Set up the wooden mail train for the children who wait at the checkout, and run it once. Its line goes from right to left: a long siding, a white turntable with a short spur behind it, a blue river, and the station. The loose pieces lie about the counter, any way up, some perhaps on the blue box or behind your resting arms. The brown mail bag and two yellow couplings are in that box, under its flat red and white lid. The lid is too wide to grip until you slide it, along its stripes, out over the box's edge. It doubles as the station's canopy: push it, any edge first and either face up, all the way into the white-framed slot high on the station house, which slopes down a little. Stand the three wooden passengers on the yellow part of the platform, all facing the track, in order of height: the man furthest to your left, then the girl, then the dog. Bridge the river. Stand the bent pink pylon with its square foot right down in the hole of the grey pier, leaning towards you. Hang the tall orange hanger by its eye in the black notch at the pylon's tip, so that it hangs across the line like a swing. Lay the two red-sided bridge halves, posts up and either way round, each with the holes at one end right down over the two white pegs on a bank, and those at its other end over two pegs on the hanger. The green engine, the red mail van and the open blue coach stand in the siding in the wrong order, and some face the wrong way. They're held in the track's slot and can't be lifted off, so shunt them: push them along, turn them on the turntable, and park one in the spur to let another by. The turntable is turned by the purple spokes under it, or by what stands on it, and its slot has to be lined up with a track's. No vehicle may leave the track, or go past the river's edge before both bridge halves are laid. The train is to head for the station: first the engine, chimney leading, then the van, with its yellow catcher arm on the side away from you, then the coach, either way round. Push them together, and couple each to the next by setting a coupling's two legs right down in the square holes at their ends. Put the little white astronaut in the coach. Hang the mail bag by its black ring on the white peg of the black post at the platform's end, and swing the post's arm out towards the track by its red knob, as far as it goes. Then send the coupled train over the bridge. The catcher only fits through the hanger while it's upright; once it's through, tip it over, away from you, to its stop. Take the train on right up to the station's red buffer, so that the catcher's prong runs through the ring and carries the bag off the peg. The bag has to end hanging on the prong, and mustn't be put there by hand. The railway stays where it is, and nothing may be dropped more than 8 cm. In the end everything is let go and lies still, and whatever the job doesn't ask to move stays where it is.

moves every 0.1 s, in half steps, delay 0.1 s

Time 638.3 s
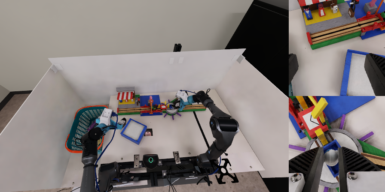C551 R557695379440574531546500589019 L452667335522565573596499471090

R499486508513502515490
R500494506506502506490
R500502504
R500502504
R498506502
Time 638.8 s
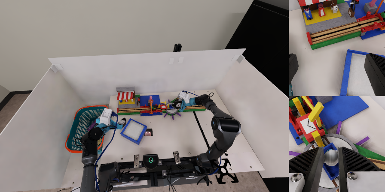C551 R557695380436569535547498588019 L452667335522565573596499471090

R496512502
R496512502
R498514502
R498516502
R498514502
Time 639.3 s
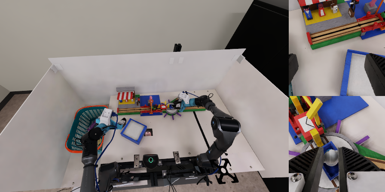C551 R557697380437569536547498588019 L452667335522565573596499471090

R498510502
R498508500
R500508500
R500510500
R500510500
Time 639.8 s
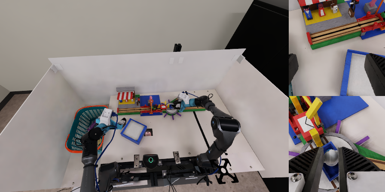C551 R557697381436568536547497588019 L452667335522565573596499471090

R500508500
R500508498
R500508498
R500508498
R500508496
